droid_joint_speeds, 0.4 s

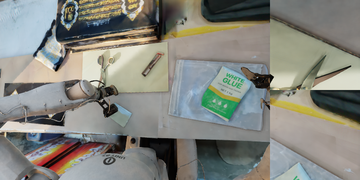R joints -88 -56 130 -107 -29 -40 55, 455 -442 237, 89 37 -27, 39 -92 2, 120. L joints -36 -57 57 -114 73 -42 -6, 335 202 51, 0 -1 -100, -53 85 -1, 103. Camera 300 -199 818, 8 30 -95, 3 -95 -30

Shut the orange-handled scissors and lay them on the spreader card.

[0.00, 0.00, 0.00, 0.00, 0.00, 0.00, 0.00, 0.00, -0.04, -0.17, 0.19, 0.35, 0.65, 0.19, 0.73, 0.13]
